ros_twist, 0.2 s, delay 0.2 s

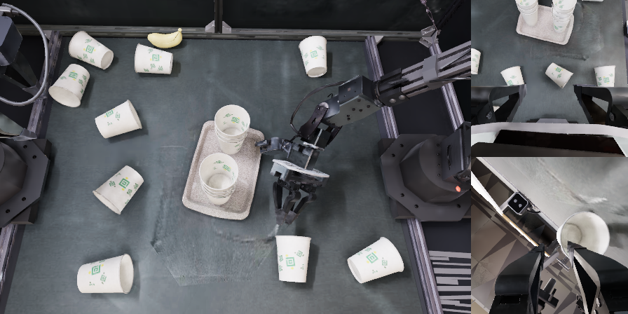R -102 -127 79, -77 37 -52, 14 -70 -70, 25. L 14 272 279, 0 -48 -88, -100 -2 1, 63. Camera -244 0 711, 40 -5 -92, -2 -100 5

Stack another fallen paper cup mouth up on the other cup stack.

right_twist: {linear: {x: 0.000, y: -0.001, z: -0.001}, angular: {x: 0.00, y: 0.00, z: 0.00}}
right_gripper: {position: 0.026}
left_twist: {linear: {x: 0.000, y: 0.000, z: 0.000}, angular: {x: 0.00, y: 0.00, z: 0.00}}
left_gripper: {position: 0.063}
